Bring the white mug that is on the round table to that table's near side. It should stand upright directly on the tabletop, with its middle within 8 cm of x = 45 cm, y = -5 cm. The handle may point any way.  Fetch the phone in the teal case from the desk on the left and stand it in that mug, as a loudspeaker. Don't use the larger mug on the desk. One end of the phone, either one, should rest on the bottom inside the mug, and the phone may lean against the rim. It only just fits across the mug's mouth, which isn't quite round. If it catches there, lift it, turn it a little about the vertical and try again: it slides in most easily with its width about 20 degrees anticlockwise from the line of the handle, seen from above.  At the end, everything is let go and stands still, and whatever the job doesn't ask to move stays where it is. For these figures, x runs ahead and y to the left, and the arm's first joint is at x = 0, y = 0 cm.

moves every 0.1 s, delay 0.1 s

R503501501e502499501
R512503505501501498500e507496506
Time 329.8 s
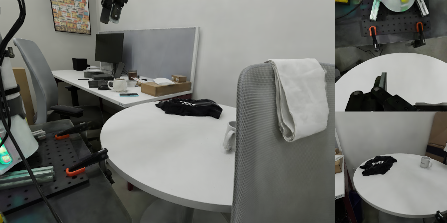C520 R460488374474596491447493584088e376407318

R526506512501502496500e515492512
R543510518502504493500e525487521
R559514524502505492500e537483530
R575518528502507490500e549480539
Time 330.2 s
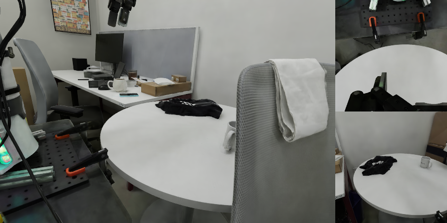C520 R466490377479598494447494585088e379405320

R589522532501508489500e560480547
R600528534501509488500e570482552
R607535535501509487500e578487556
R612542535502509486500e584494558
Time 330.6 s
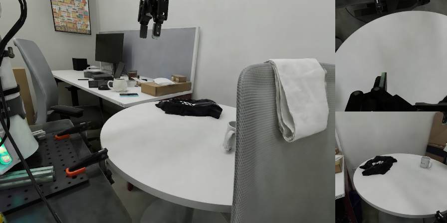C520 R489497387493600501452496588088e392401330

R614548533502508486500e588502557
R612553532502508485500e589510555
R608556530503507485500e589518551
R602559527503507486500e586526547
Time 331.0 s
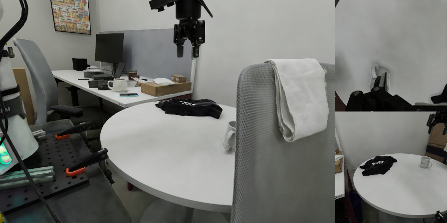C520 R520510396509599505458499591088e414400344

R594560524504506486500e582532541
R586558520504506487500e575536536
R576555517504505488500e568538530
R565550514504505489500e559538524
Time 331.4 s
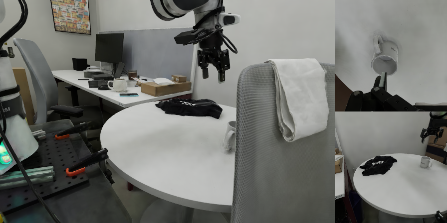C520 R545527401524597509463500593088e435408355

R554542512504504491500e549535518
R543533510504503493500e539529513
R532521508503502495500e527522508
R522510506502502496500e517514504
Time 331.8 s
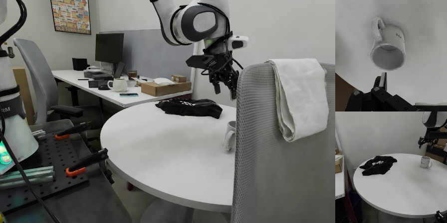C520 R558541403533594511466500594088e448416361

R515502505502502498500
R511498505
R509497504
R508498502
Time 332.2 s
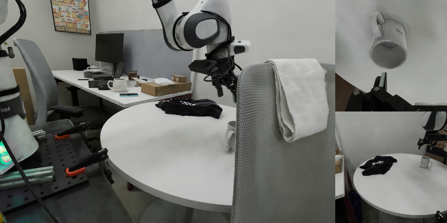C520 R560542404535593512467500594088e451418362

R507499502
R507500502
R507500502
R507500502
R507500502
R507500502
R506500501
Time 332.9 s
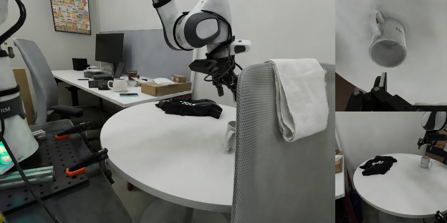C520 R561542405535593512468499595088e451418361

R505500500
R503501500
hold
hold
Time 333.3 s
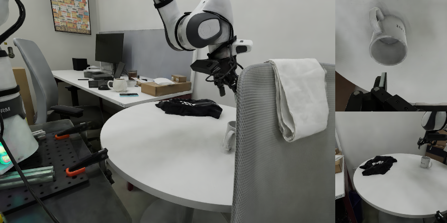C520 R562542405535593513468499595088e452419361

hold
hold
R502514499499500500460
R503529498499500500460
R506542498499500500462
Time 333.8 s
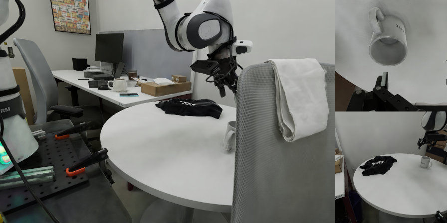C520 R562543405535593512468499595080e453420362

R509548498500500499471
R510537499500500499481
R511530501500500499491
R512525503
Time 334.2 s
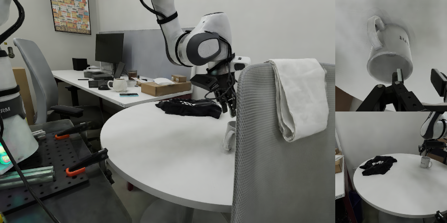C520 R563556404534593512468500595046e458426364

R510515503
R511515503
R510515503
R510515503
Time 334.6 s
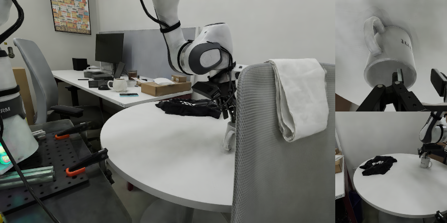C520 R565562404534593511468500595046e462431365

R508511503
R508510503
R507508503
R507508502
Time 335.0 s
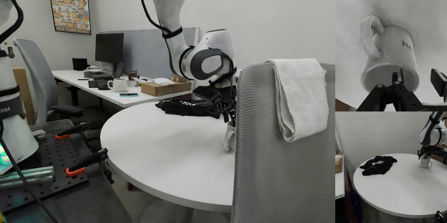C520 R567566405534593511468500595046e464434366

R507508502
R507509502
R507509502
R506506502
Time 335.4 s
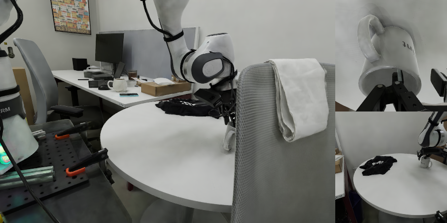C520 R568568405534593511468500595046e466436367

R504503502
R503500501
R503499501
R502498501
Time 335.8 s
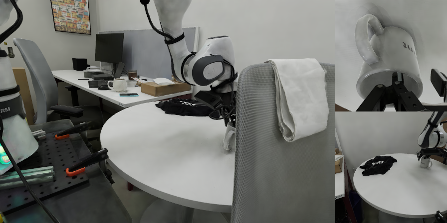C520 R569570406534593512468500595046e466438367

R502499501
R502499500
R502499500
R502499500
R502499501
R502499501
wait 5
R500500500500500500460
R500500500500500500460
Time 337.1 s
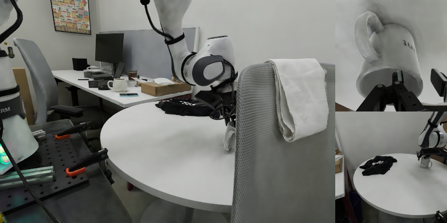C520 R569570406535593512468500595044e467438367

R500500500500500500460
R500500500500500500467
R500500500500500500477
R500500500500500500487
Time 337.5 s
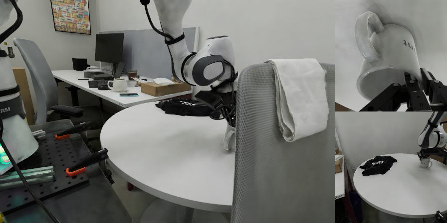C520 R569570406535593512468500595012e467438367

R499500500500500500490
R499500500500500500490
R499500500500500500490
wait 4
R498492500
R496485500
R490467501
R484449502
R470445503500496500490
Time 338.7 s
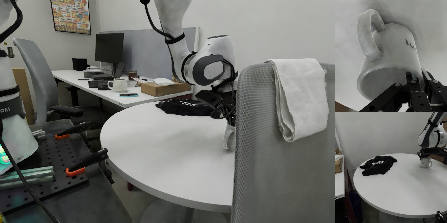C520 R570568406536593512468500595011e466436367

R455449503499493501490
R453463499499493502490
R446476498498490503490
R444484497498487502490
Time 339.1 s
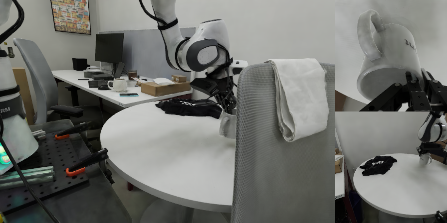C520 R563557409536592515464499593011e460428365

R441488498498485501490
R452488497499487500490
R452487496499487499490
R451486497499486499490
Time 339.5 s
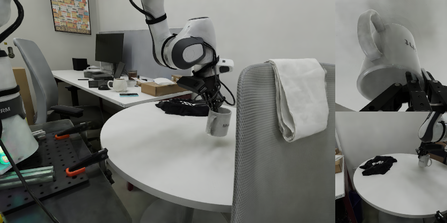C520 R549558411532593518454498589011e455423362

R447486497499484499490
R455486496499487499490
R454486496498487498490
R452487496498486498490
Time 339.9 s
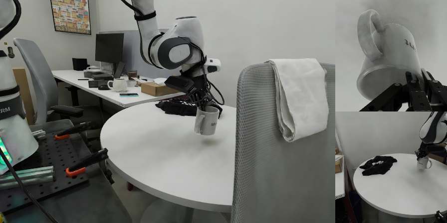C520 R537558413529593523444498583011e452419359

R447488498498485498490
R455488496499487498490
R455487495499487498490
R454487495498486498490
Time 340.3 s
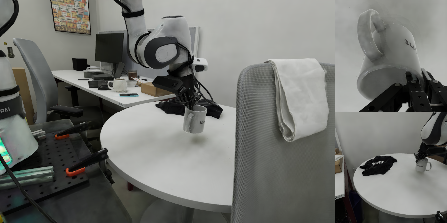C520 R525558416526593526435497576011e449416357

R450488495498485498490
R458488494498487498490
R456489495498486497490
R455491494498484497490
